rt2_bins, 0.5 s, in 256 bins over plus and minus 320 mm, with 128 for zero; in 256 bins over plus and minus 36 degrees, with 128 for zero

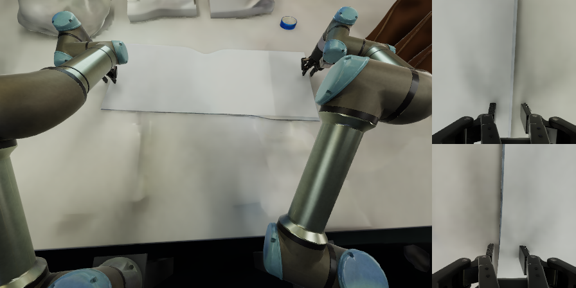R 839 -511 20, 14 -1 -99, 7 100 0, 37. L 823 464 21, 14 -1 -99, 8 100 0, 36. Camera 81 24 743, 46 -5 -89, -6 -100 3

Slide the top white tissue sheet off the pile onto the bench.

0 128 129 129 128 128 127 254 128 128 128 129 129 128 255
